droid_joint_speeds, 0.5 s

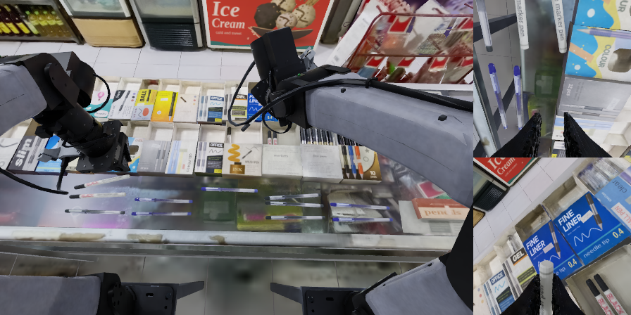R joints 27 102 70 -19 20 63, 435 -76 129, 67 -5 -74, -53 -73 -43, 11. L joints 9 91 65 -64 6 -86, 268 254 97, 0 -11 -99, 100 8 -1, 21. Camera 57 7 558, 45 1 -89, 2 -100 0

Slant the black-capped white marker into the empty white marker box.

[-0.05, 0.03, 0.05, -0.03, -0.03, -0.41, 0.99, 0.39, -0.08, -0.17, 0.06, -0.01, 0.40, 0.77]
